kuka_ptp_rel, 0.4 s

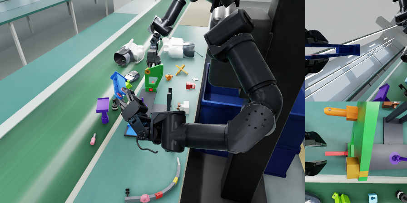R joints 79 -129 -33 -99 -39 11 30, 390 -277 94, -3 26 -96, 99 11 0, 32. L joints 43 50 14 -112 -85 -2 49, 357 310 313, 71 -64 29, 60 34 -72, 32. Camera 52 989 788, 21 -79 -57, -97 -26 0

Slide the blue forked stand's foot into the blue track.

R: GRIP(32.3)
L: PTP_REL {A1 -17.98, A2 -1.26, A3 -12.33, A4 10.04, A5 -18.40, A6 8.09, A7 15.26}
L: GRIP(20.0)
